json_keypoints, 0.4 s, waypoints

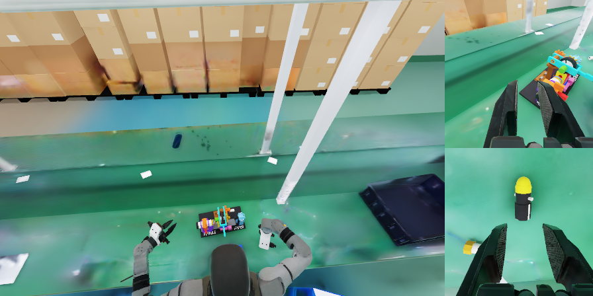R 242 -223 59, 3 -10 -99, 35 93 -8, 37. L 280 252 234, 73 -64 -23, -66 -75 0, 20. Camera -47 25 1129, 66 -4 -75, -7 -100 -1
{"right": {"points": [238.1, -210.5, 178.8, 232.2, -249.3, 61.9, 252.1, -196.3, 57.1]}, "left": {"points": [192.4, 328.6, 261.2, 267.1, 236.7, 233.6, 293.3, 266.6, 233.6]}}

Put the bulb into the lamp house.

{"right": {"points": [242.0, -219.6, 139.0, 236.6, -258.0, 22.1, 256.5, -206.1, 17.4]}, "left": {"points": [192.3, 328.5, 261.3, 267.3, 236.9, 233.6, 293.2, 266.5, 233.6]}}
